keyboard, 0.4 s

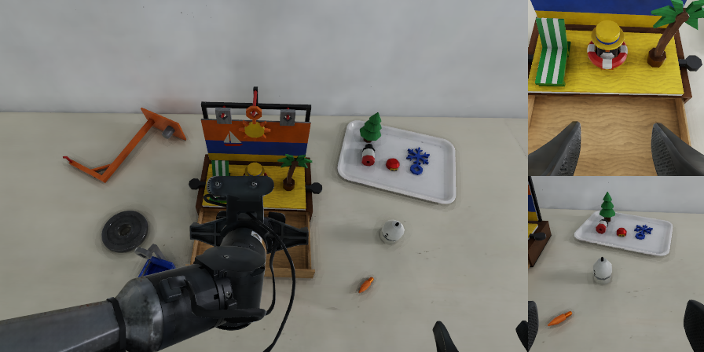R 277 450 77, 1 35 94, 100 -2 0, 100. L -17 474 252, 6 71 70, 100 -2 -6, 50. Camera 628, 0 81 58, 100 0 0

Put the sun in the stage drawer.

L> d2 r63 w59 i10
